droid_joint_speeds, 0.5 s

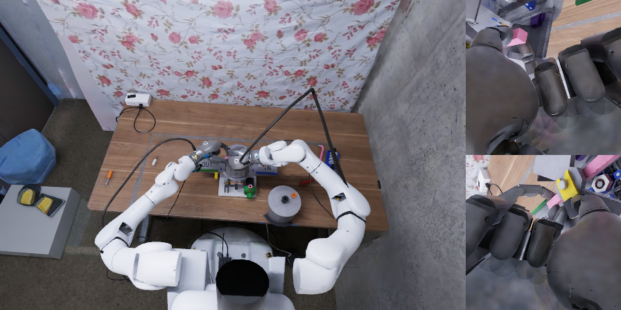R joints -2 -45 -51 -111 -73 58 14, 514 8 192, 67 0 -74, 0 -100 0, 9, tips -53 -154 225, -53 -172 227, -21 -142 134, -1 -145 130, 17 -145 120. L joints 41 51 32 -114 9 11 -13, 543 52 164, -1 -51 -86, 100 -4 1, 10, tips -71 157 212, -72 176 213, -35 150 115, -15 151 116, 7 157 113. Camera -93 26 1264, 51 0 -86, 5 -100 2

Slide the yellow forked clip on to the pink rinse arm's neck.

[0.00, 0.00, 0.00, 0.01, -0.01, 0.00, -0.01, 0.74, -0.007, 0.012, 0.004, -0.003, -0.010, 0.003, 0.000, 0.000, 0.000, 0.000, 0.000, 0.000, 0.000, 0.000, 0.000, 0.00, 0.00, 0.00, 0.00, 0.00, 0.00, 0.00, 0.74, -0.007, -0.011, 0.004, -0.004, 0.009, 0.003, 0.000, 0.000, 0.000, 0.000, 0.000, 0.000, 0.000, 0.000, 0.000]
